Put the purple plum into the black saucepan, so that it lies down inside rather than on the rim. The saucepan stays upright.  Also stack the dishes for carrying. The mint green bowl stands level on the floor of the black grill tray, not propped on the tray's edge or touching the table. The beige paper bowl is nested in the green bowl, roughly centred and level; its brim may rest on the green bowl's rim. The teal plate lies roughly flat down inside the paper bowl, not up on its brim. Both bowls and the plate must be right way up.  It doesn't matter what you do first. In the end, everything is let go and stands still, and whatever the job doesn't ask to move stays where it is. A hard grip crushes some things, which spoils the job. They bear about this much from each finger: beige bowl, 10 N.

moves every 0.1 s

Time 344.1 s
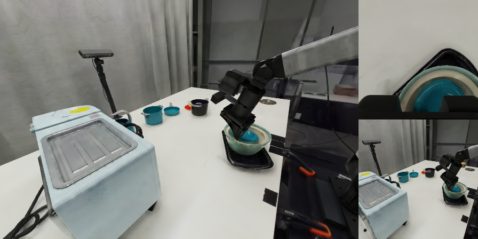C528 R556578356485592537575486565015

R504501496
R504501496
R504501496
R503498497
R501496499
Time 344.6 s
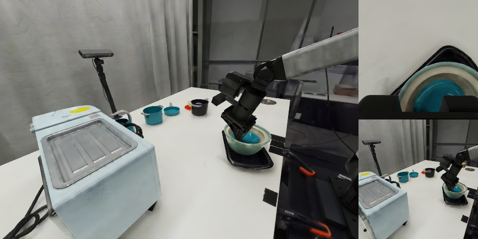C528 R557579355486592537575485564015

R500496499
R500498499
hold
hold
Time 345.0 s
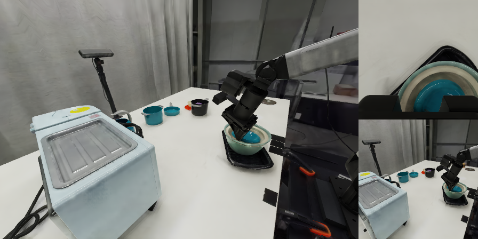C528 R557578354485591538576485564015

hold
hold
R500500500500500500514
R500500500500500500506
hold
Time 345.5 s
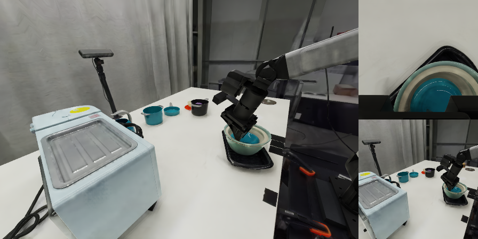C528 R557578354485591538576485564026

R500500500500500500495
hold
hold
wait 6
R500487500500500500505
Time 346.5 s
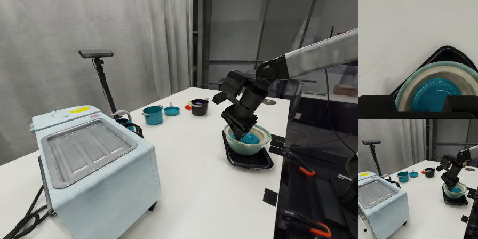C528 R557578354486591538576485564022

R500475500500500500505
R499455501
R492438505503500505500
R492431502504500506500
